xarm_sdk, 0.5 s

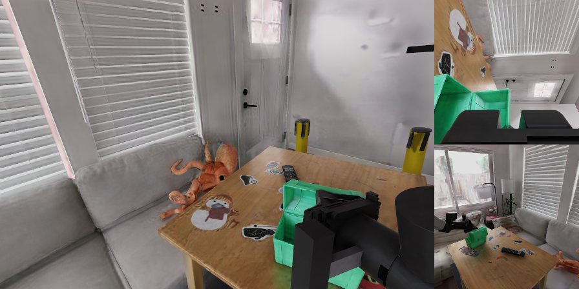R 462 197 135, 92 -38 -10, 6 -11 99, 2. Camera 355 521 358, 71 -61 -36, -67 -74 -8
arm.set_servo_cartesian([461.8, 197.2, 135.1, 95.5, -4.6, 67.0])
arm.set_gripper_position(23)

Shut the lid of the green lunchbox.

arm.set_servo_cartesian([450.9, 228.4, 126.8, 87.2, 5.7, 67.0])
arm.set_gripper_position(0)
